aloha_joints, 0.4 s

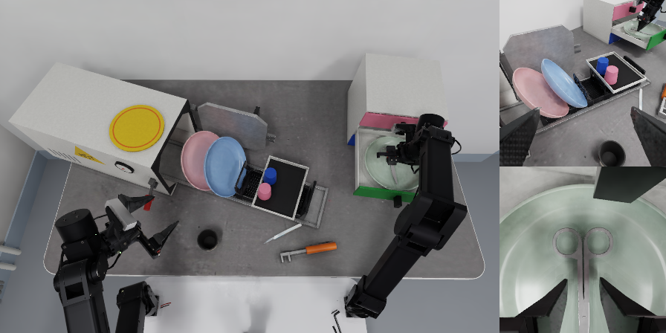R joints -23 118 103 -59 -8 -22, 433 -463 101, 25 1 -97, 0 -100 -1, 29. L joints 18 39 56 -58 55 37, 201 213 292, 64 -65 -41, -71 -70 0, 85. Camera -3 3 982, 42 0 -91, 0 -100 0
[0.322, 0.677, 0.970, -1.008, 0.955, 0.642, 0.97, -0.402, 2.063, 1.796, -1.031, -0.142, -0.378, 0.33]

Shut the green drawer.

[0.322, 0.677, 0.970, -1.008, 0.955, 0.642, 0.98, -0.434, 1.901, 1.829, -1.165, -0.170, -0.388, 0.35]
